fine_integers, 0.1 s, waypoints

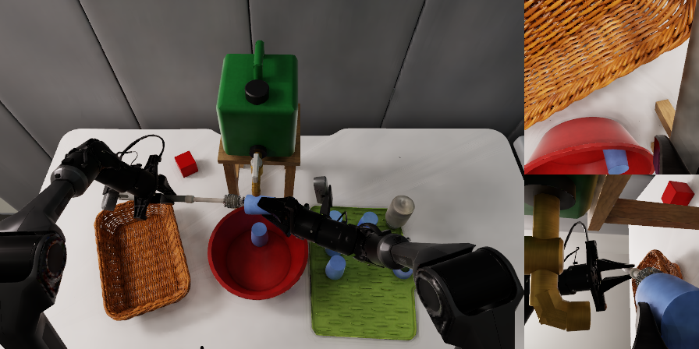R 359 0 192, 45 87 -19, -2 -20 -98, 38. L 401 227 144, 12 -43 -90, 98 -8 18, 14. Camera -6 -23 896, 54 4 -84, 5 -100 -2
35884,-24,19157,-17438,3549,-3911,3823,40130,22675,14358,20328,17962,-2716,1417

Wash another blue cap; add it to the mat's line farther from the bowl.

35890,-30,19152,-17483,3576,-3974,0,39498,21200,14682,20443,17897,-2960,0
